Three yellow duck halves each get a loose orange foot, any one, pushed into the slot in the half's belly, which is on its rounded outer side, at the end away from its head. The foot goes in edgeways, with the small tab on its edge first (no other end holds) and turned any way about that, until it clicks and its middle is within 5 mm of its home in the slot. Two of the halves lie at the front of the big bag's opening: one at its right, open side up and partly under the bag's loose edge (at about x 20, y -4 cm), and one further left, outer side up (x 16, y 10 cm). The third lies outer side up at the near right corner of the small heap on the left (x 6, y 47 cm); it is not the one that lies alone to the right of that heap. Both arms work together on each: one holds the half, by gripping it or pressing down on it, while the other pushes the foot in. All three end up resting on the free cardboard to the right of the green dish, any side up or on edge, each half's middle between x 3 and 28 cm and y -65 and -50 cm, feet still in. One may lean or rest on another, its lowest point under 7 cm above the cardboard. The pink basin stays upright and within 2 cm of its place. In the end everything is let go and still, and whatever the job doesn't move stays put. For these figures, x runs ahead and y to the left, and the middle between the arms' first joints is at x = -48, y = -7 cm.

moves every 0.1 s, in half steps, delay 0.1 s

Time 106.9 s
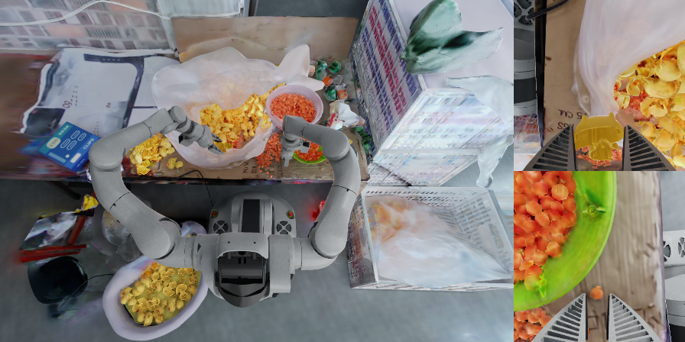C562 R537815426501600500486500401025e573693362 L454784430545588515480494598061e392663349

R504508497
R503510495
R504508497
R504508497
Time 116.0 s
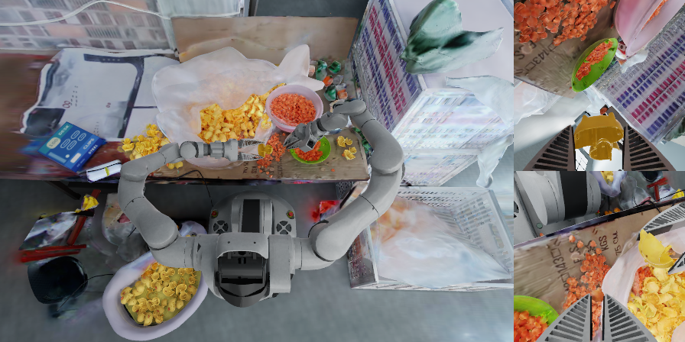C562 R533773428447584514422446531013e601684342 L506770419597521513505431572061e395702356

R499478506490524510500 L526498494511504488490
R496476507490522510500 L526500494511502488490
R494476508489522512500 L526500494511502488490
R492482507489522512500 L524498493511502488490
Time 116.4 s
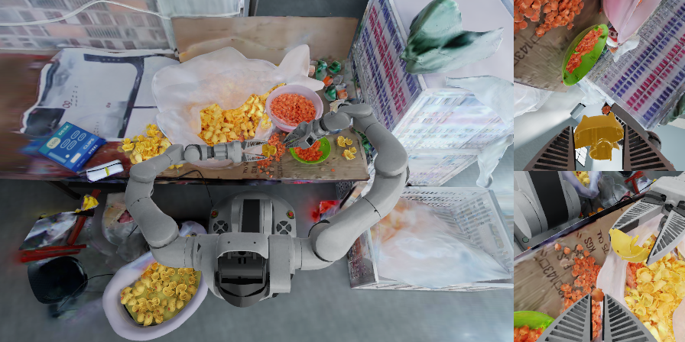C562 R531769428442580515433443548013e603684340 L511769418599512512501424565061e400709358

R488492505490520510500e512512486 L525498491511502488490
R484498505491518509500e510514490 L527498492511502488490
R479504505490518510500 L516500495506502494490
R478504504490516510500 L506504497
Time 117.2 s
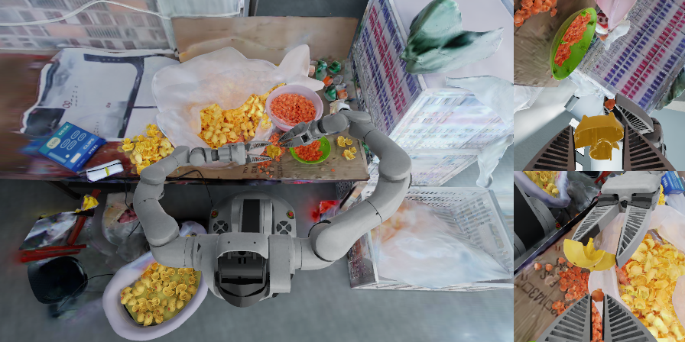C562 R526769429437576518451443566013e605686337 L516768417599503511496419559061e406715359

hold
hold
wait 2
R491502500501502498500
R485506499502502496500
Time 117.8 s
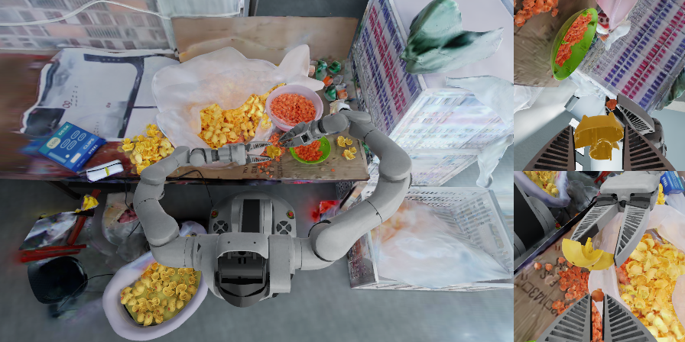C562 R526769429437576518451443566013e605686337 L516769417599503511496419559061e406715359

R488506498505502496500
R494504499
R496502500
R496504500
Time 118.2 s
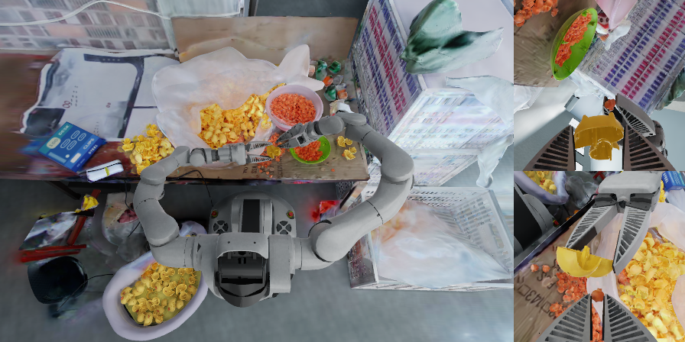C562 R523769429439576521451443566013e606685335 L516769417599503511496419559061e406715359

R494506499502500496500
R492508498503502495500
R491506500
R496502500
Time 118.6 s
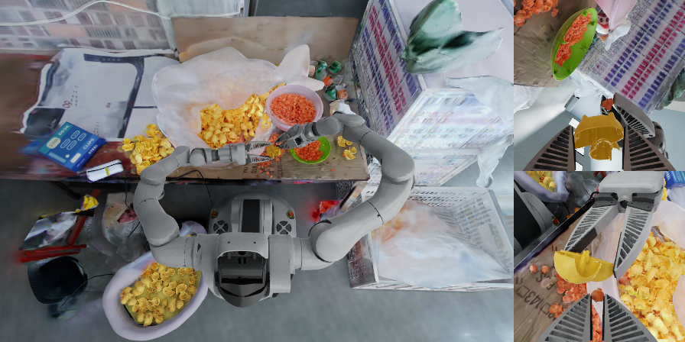C562 R522770428440577522451443566013e606684335 L516769417599503511496419559061e406715359

hold
hold
hold
hold
hold
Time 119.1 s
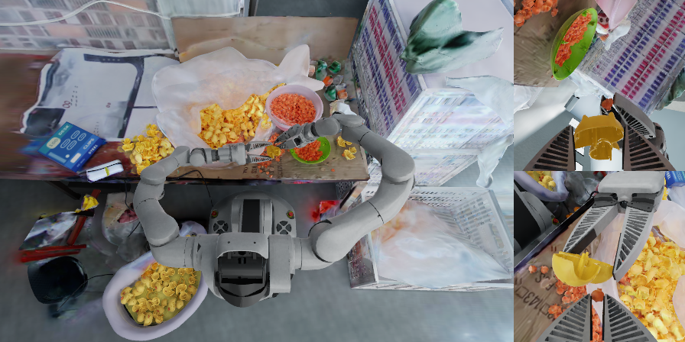C562 R521770428440577522451443566013e606684335 L516769417599503511496419559061e406715359

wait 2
R498500499
R496500498
R495498497
R495498497
R496496498
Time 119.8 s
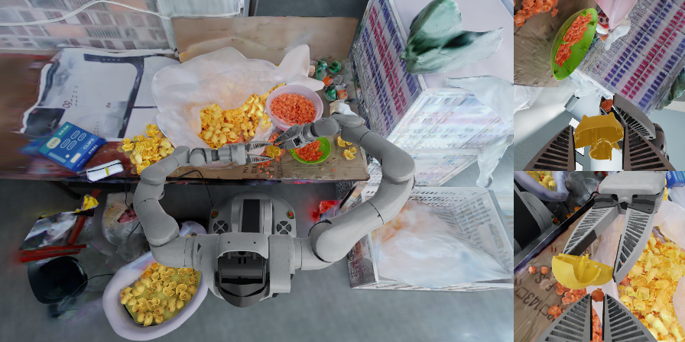C562 R521770428441577522450443565013e606684335 L516769417599503511496419559061e406715359

R497496496
R497496496
R496498498
hold
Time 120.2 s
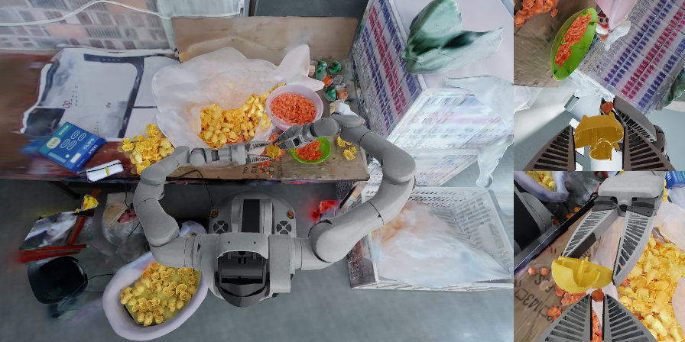C562 R520770428441577522450443565013e606683335 L516769417599503511496419559061e406715359

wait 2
R499498497
R500498496
R500498496
R499498497
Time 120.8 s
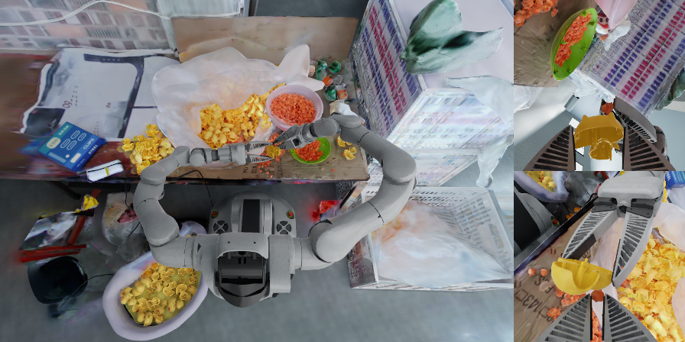C562 R520770427440577522451443565013e607683334 L516769417599503511496419559061e406715359

hold
hold
hold
hold
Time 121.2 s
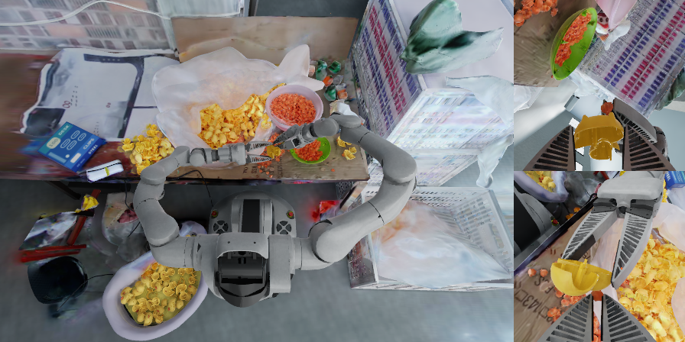C562 R520769427440577522451443565010e607683334 L516769417599503511496419559061e406715359

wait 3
R499504497495508502500
R496506498489516503500
R498504499492510502490
R500502500497502501490
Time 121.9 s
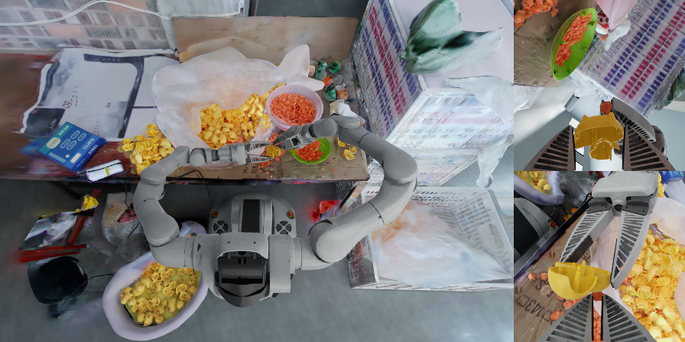C562 R520770427441577523455445571005e607683334 L516769417599503511496419559061e406715359

hold
R496500498
R496500495
R497500496
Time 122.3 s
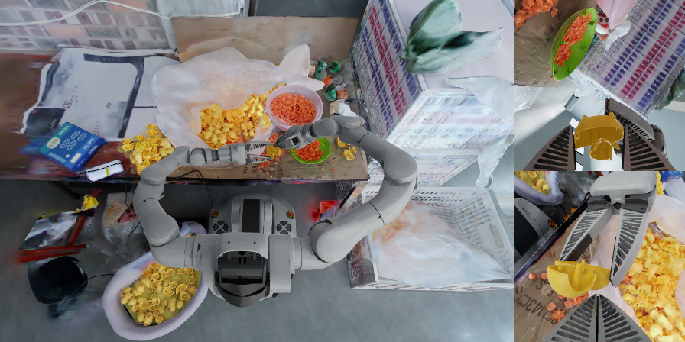C562 R520770427441577523456445571000e607683334 L516769417599503511496419559061e406715359

hold
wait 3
R506506506500500500516
R512510511500500500516
R527500512500500500519 L466508509480494516490
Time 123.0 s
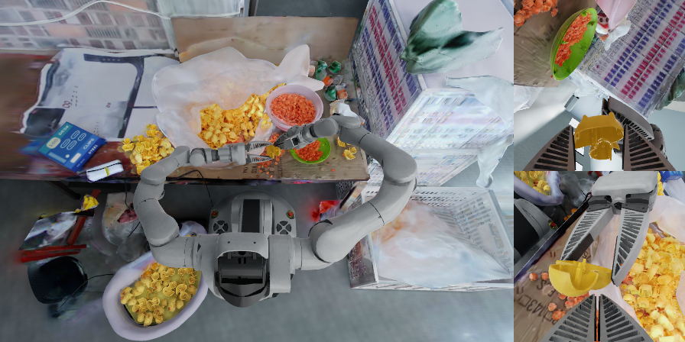C562 R521771427441577522456446571008e607683334 L516769417599503511496419559061e404713358

R541486513500500500508 L430518517460490533490
R521496507480528494500 L404510530457486543490
R495514502461554488500 L404500535461482543490
R490530493454564480500 L407498534461478543490
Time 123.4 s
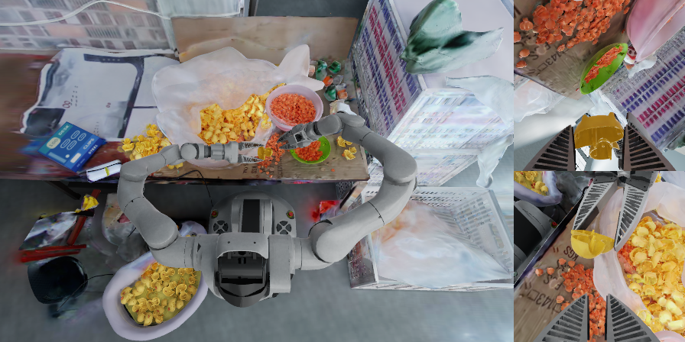C562 R525772428445581522466455582020e606682335 L503775418595529513508440579061e393699355

R497538489457566475500e453470554 L408500532461476543490
R501542485461568470500e437478566 L406504531462472541490e463418460
R510560473461572468500 L407504530464470542490e477430467
R513566475464574465500 L406510527466466543490
